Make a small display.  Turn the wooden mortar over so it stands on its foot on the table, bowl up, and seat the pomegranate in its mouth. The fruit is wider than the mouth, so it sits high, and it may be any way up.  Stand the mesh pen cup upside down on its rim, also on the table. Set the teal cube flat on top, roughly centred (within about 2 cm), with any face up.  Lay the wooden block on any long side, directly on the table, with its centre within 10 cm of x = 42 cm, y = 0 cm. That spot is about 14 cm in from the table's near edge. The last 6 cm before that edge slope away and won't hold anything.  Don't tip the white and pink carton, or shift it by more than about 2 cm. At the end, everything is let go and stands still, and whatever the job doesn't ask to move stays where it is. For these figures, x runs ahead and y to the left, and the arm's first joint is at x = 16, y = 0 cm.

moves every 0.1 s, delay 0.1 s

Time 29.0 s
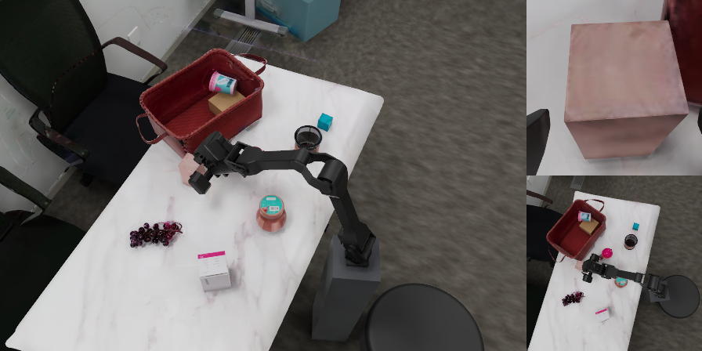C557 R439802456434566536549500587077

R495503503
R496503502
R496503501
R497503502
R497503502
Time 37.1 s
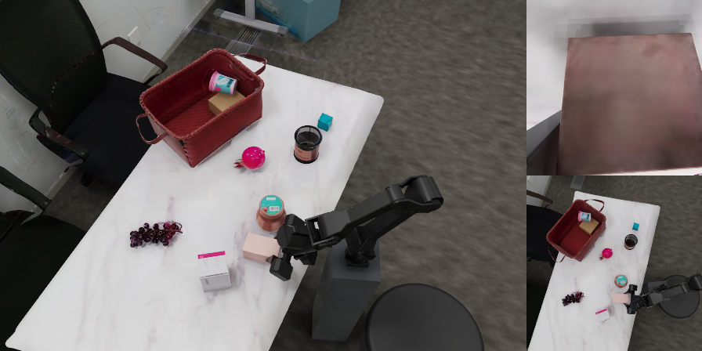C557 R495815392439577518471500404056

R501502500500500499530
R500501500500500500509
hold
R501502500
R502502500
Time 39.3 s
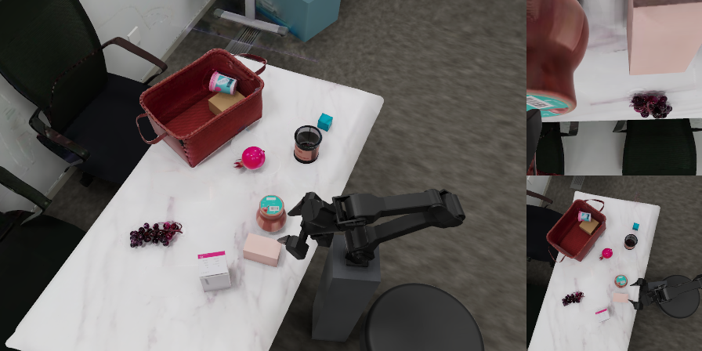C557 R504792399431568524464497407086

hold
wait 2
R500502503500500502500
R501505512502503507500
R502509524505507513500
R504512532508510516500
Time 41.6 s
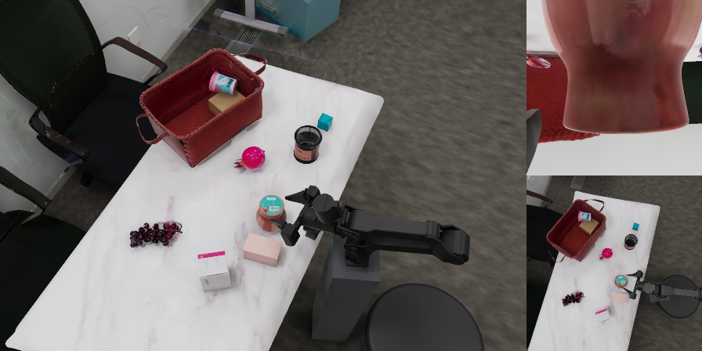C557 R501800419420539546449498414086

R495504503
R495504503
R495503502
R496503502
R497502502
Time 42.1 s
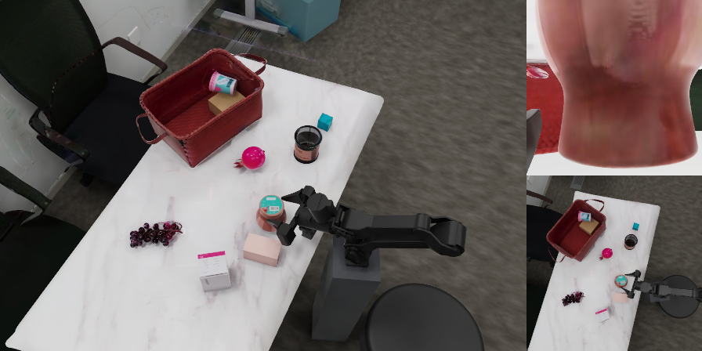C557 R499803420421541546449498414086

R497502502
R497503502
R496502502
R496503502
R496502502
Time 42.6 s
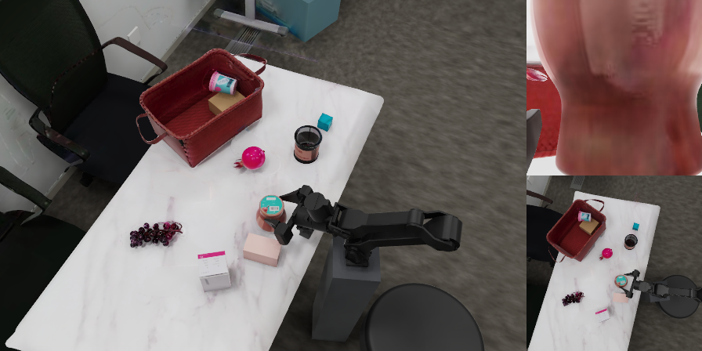C557 R497804421421541546449498414086

R497502502
R497503502
R497502502
R498501501501500499460
R499501501500500499460
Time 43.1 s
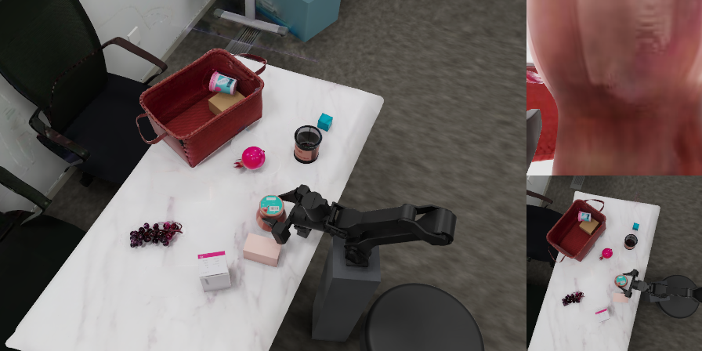C557 R495805422421541545450498414079

R499501500500500500460
R500501500500500500460
R500501500500500500460
R500500500500500500460
hold
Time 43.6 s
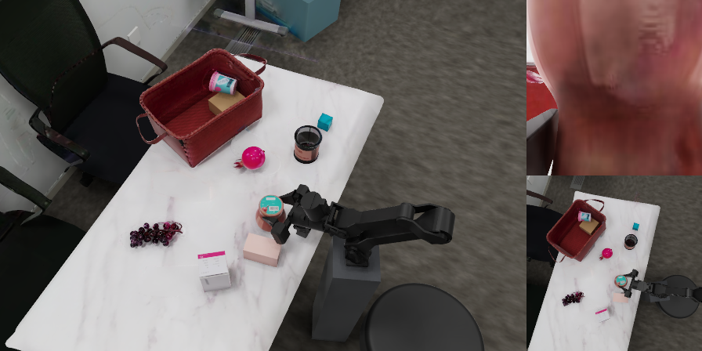C557 R495805422421541546450499414067

R500489500
R500478500
R488470507497501503490
R478467514495503506490
R477470515495504507490
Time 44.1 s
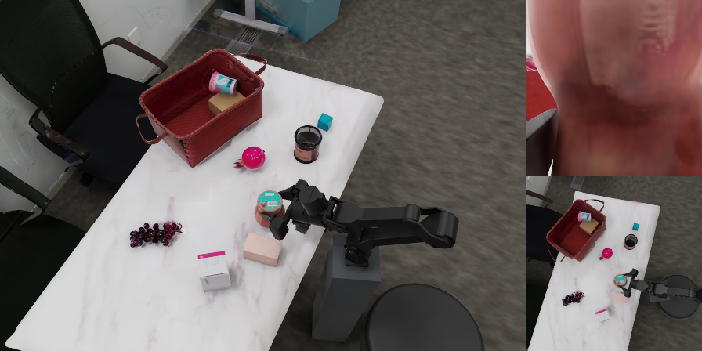C557 R493798424421542545449497414067

R480476512496503506490
R489490507478510513490
R496495502461517523490
R499499500452520528490
R500499500453521528490
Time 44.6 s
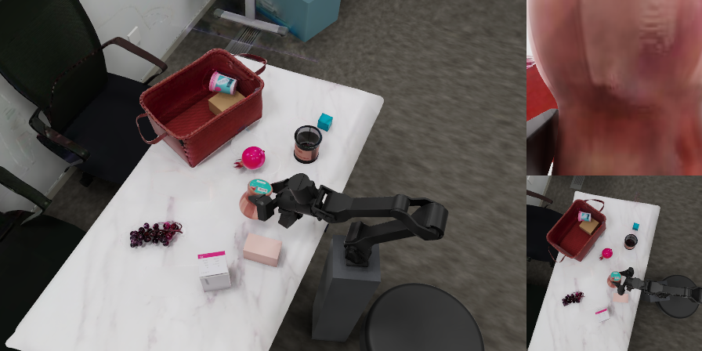C557 R486791428421540546439453436067

R500498500453521528490
R499498500452520528490
R499498501453520528490
R500498500453521528490
R500499500453521528490
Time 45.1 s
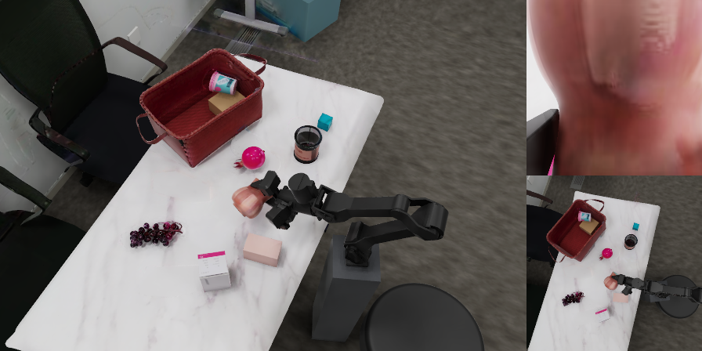C557 R486791428421540546465408519067

R500498501453521528490
R499499500472512517490
R499498500491504506490
hold
R500498501
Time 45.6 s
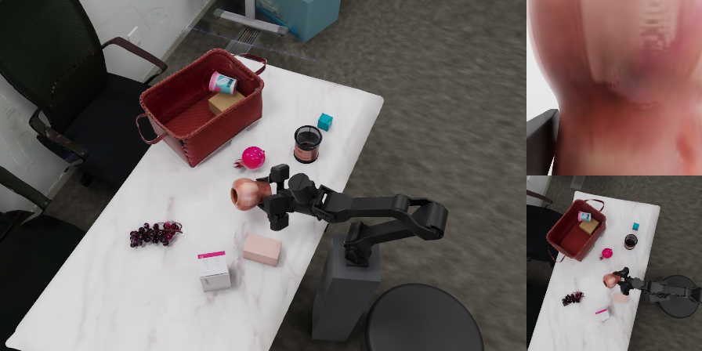C557 R486791428421540546500424566067

hold
R499498500
hold
hold
hold
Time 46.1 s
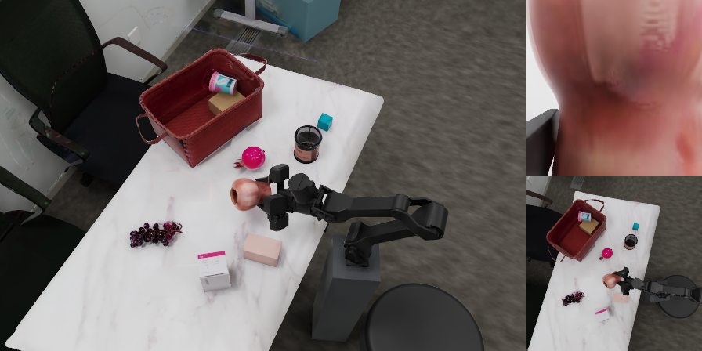C557 R486791428421540546500424565067

hold
R498500501499500501490
R494500504496502503490
R487499508491504506490
R480501512487505508490
R475503517484507510490
R471507520482508512490
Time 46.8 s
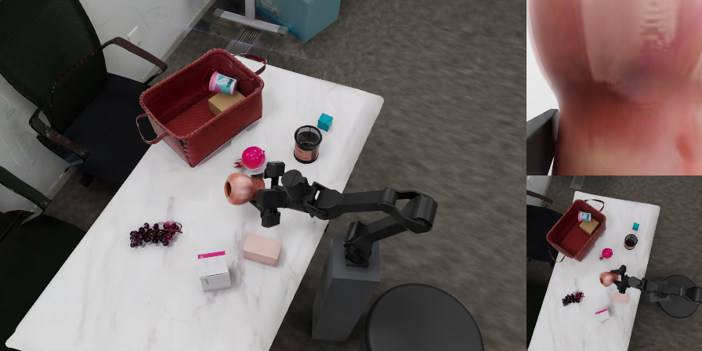C557 R480791432421539546511434575067

R469511522480509514490
R468517523478509514490
R469521524478509515490
R472524524479509514490
R476526522481508513490
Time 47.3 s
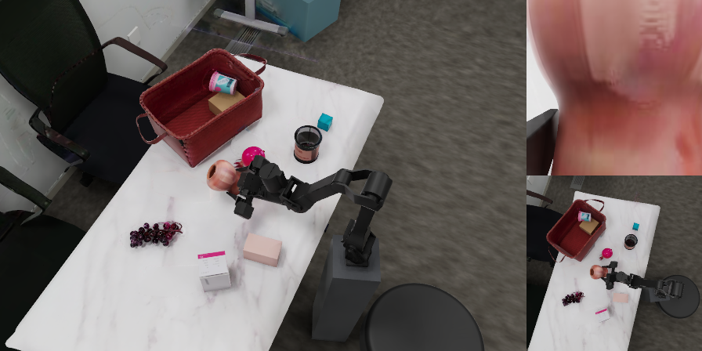C557 R465800443420537547537470588067

R480526519483507512490
R485525516485506510490
R490519512489504507490
R494511507494502504490
R497505502
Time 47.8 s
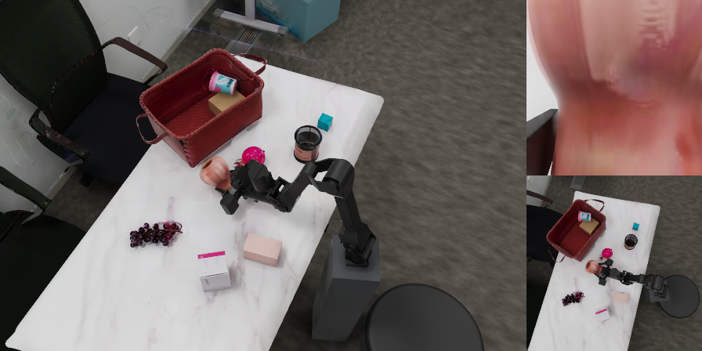C557 R458812451420536547551500586067

hold
hold
hold
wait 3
R502503499500500500507
R504507497
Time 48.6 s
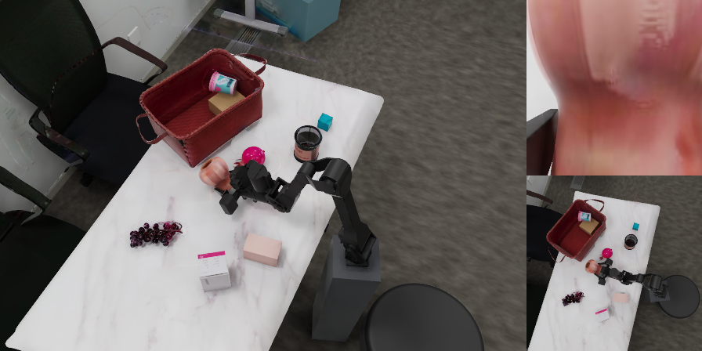C557 R457813451420536547551500586067

R505508497
R505509497
R503505498500500500507
R503505498
R505507497
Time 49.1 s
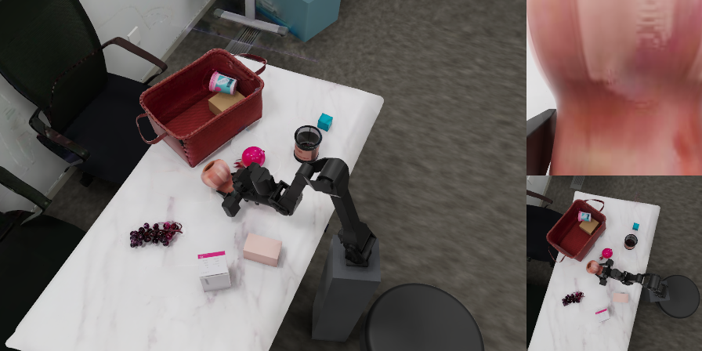C557 R459815450419534548551500586069

R505507497
R505508497
R504507497
R504509497
R505509498
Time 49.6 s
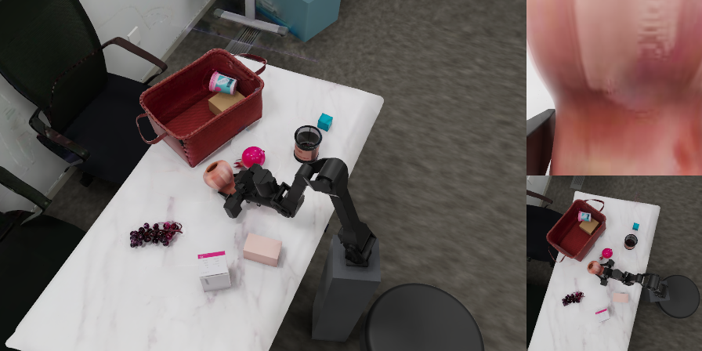C557 R460815449419533548551500586069

R505510498
R505510498
R504510497
R504511497
R503509498
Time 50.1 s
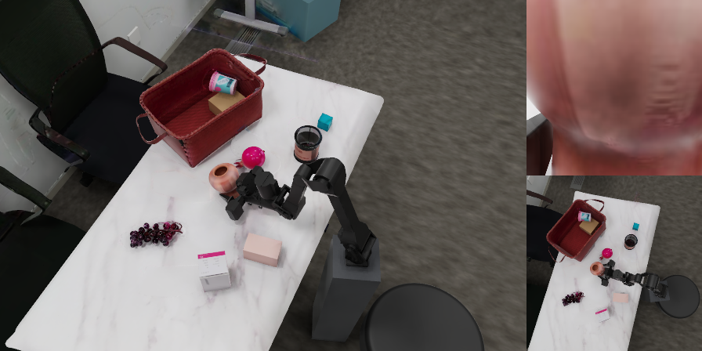C557 R461817448419533548551500586070

R502507499
R502506499
R502506499499500500517
R502505500499500500517
R502505499499500499511
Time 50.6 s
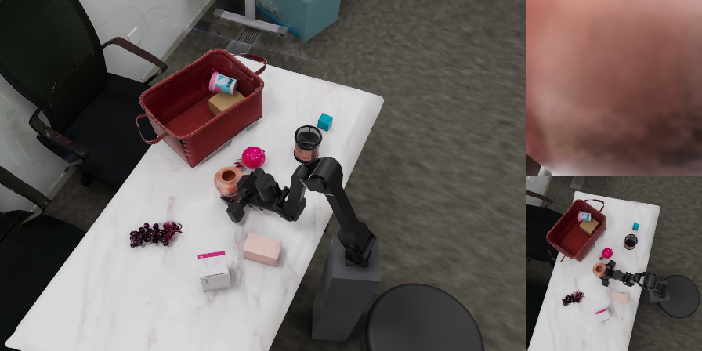C557 R462820448419534548551501586082

hold
R501502500
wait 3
R509494495
R516486490
R526477484
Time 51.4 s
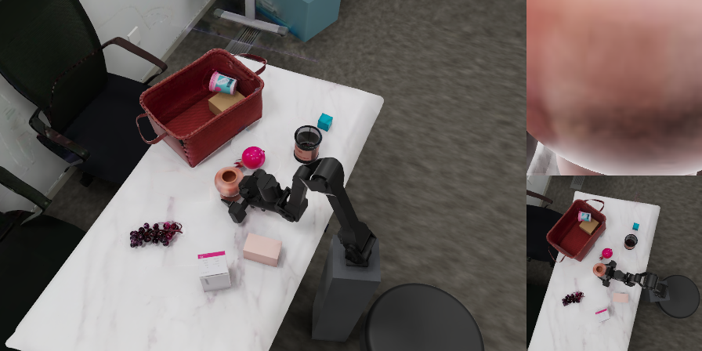C557 R464819447419535547551501586086

R532471480
R534468480
R532465482
R524470486
R518476490
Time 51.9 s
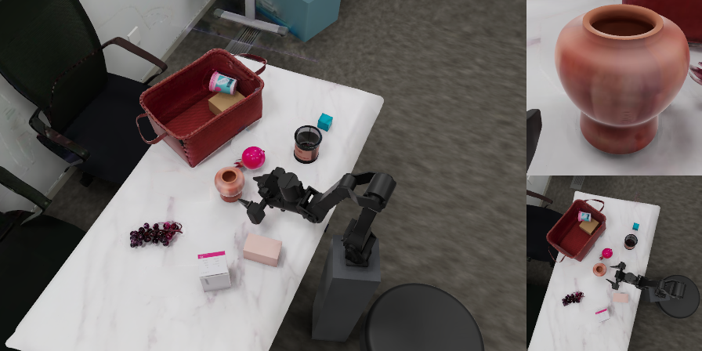C557 R479804438419535547551501586086

R508487495520493488500
R503495499539486477500
R500500500549482471500
R500498501549482472500
R500499500548482472500
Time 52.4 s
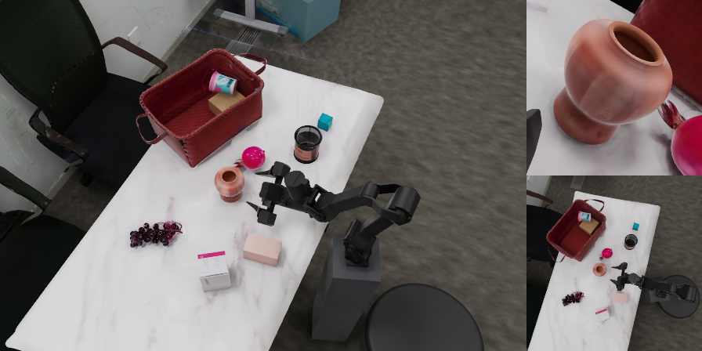C557 R482799436419535547529455584086

R500499500549482472500
R500500500549482472500
R500501501548483472500
R500500501548483472500
R500500500548482471500
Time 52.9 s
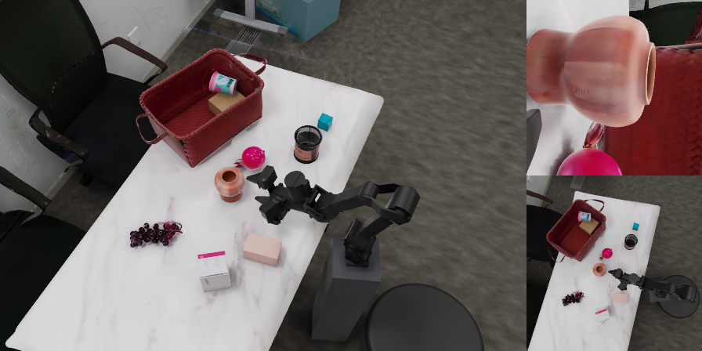C557 R482799436419535547467406512086

R500500499548482471500
R500500500549482472500
R501500501549483472500
R501500500548482472500
R501501500529490483500
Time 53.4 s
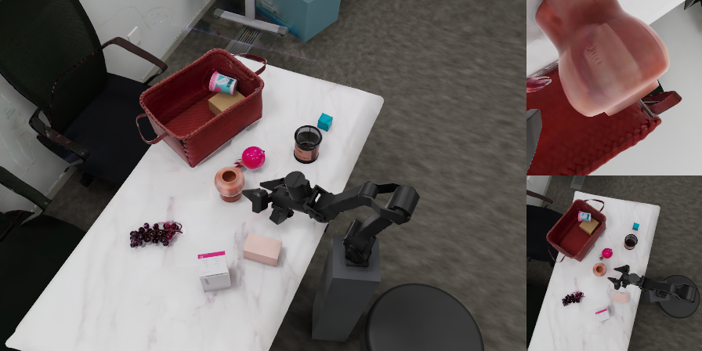C557 R482798436419535548441457432086

R500501500509497494500
hold
hold
hold
hold
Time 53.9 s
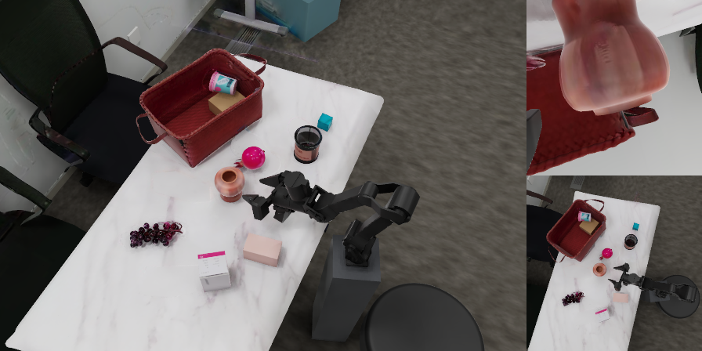C557 R482799436419535547443474422086

R509501511502505500500
R532504537507517499500
R564507562511532496500
R591509569513543493500
R604508558512546491500
R598505538510540492500
